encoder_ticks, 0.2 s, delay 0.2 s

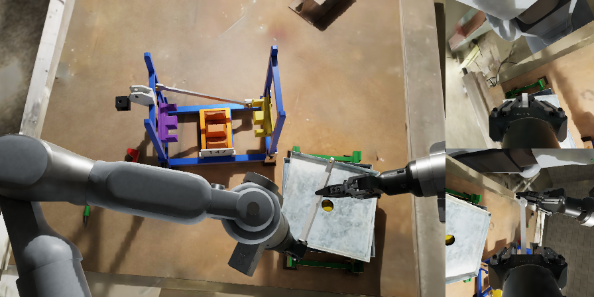R joints -109 -54 31 103 -42 36 56, 370 -137 276, -12 85 -52, -11 51 85, 29. L joints -24 -59 66 -123 6 -18 58, 243 -97 226, -14 -43 -89, 38 81 -45, 12. Camera 156 56 1149, 32 3 -95, 8 -100 0
809,1434,2401,3220,1570,2456,2680,29,1770,1382,2798,644,2114,1843,2708,12

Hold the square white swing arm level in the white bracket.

792,1384,2384,3232,1601,2415,2696,28,1770,1382,2798,644,2114,1843,2708,0
